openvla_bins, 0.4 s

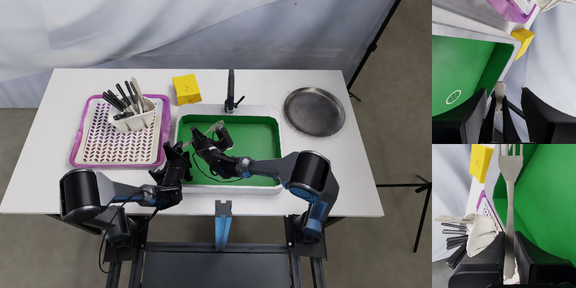R -70 -14 957, -41 -35 84, 40 76 51, 10. L -119 20 934, 9 -60 80, -41 -75 -51, 42. Camera 974, 0 -47 -88

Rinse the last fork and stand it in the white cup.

129 128 128 128 128 128 0 129 122 136 127 127 129 106
